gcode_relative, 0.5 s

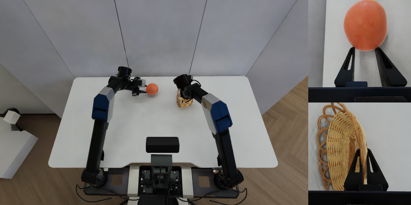R 472 -187 72, 58 -32 -75, -15 -95 28, 10. L 513 98 40, 25 -72 -65, -94 -1 -35, 38. Camera -118 13 925, 52 2 -86, 2 -100 -2

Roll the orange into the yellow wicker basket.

T1 G91 G1 X0.0 Y0.0 Z0.0 A0.0 B0.0 C0.0 S0.0
T2 G91 G1 X-13.6 Y-57.9 Z-0.5 A-8.6 B7.8 C1.4 S37.7
